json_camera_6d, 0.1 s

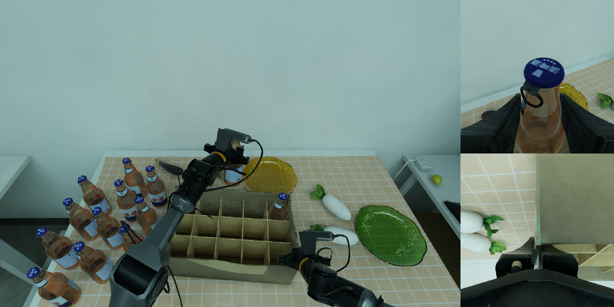R 208 306 767, 3 9 100, -100 -5 3, 4. L 15 -22 813, 38 -31 87, 91 31 -28, 43. Camera 905, 1 -71 -71
{"right": {"position": [0.208, 0.306, 0.767], "rotation": [-0.048, 0.994, -0.094, -0.999, -0.045, 0.031], "gripper": 0.004}, "left": {"position": [0.015, -0.022, 0.813], "rotation": [0.179, -0.900, -0.397, 0.909, 0.305, -0.283], "gripper": 0.043}}

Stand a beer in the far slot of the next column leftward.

{"right": {"position": [0.208, 0.306, 0.767], "rotation": [-0.049, 0.994, -0.093, -0.998, -0.047, 0.030], "gripper": 0.000}, "left": {"position": [0.065, 0.004, 0.745], "rotation": [0.188, -0.866, -0.463, 0.848, 0.381, -0.369], "gripper": 0.000}}
